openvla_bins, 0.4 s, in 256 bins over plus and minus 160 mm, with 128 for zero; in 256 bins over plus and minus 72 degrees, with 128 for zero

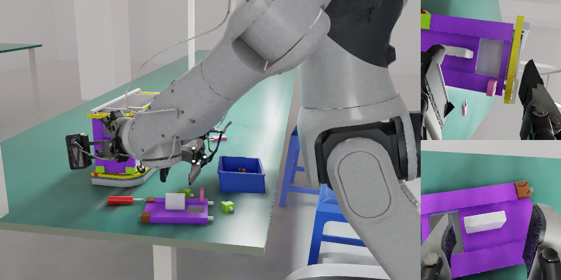R -75 83 1029, -24 70 -67, -97 -18 16, 59. L -229 -10 1051, -56 -1 83, -13 -99 -10, 58. Camera 452, 0 -96 -29

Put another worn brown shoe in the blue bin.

127 143 127 128 128 128 128 128 128 128 128 128 128 122
